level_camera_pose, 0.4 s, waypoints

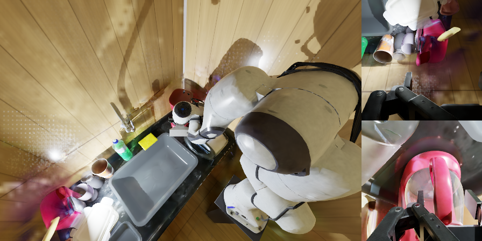R -7 693 520, -4 88 48, -100 -4 -2, 58. L -380 420 -98, -35 87 35, -70 0 -71, 88. Camera 921, 0 79 61, 100 0 0
R498673380496588548400496498058 L405605226465587535430500429088

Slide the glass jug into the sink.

R499677381499587550400500497058
